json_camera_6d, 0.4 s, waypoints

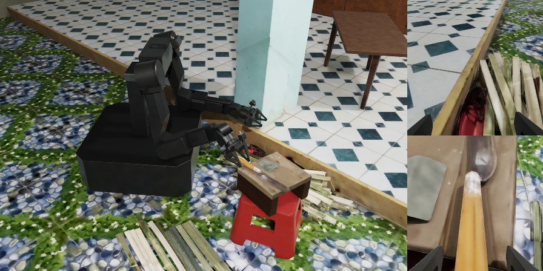R 177 118 1645, 57 81 -15, -71 39 -58, 54. L 334 -76 2106, 86 42 -30, -49 48 -72, 69. Base. Camera 1412, 0 -83 -56
{"right": {"position": [0.177, 0.118, 1.645], "rotation": [0.414, -0.439, -0.798, -0.713, 0.388, -0.584], "gripper": 0.054}, "left": {"position": [0.334, -0.076, 2.106], "rotation": [0.158, -0.768, -0.621, -0.490, 0.485, -0.724], "gripper": 0.069}, "base": [0.000, 0.000, 0.000]}

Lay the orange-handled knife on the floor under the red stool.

{"right": {"position": [0.177, 0.118, 1.646], "rotation": [0.415, -0.438, -0.798, -0.714, 0.387, -0.584], "gripper": 0.012}, "left": {"position": [0.334, -0.076, 2.107], "rotation": [0.159, -0.767, -0.621, -0.490, 0.485, -0.724], "gripper": 0.070}, "base": [0.000, 0.000, 0.000]}
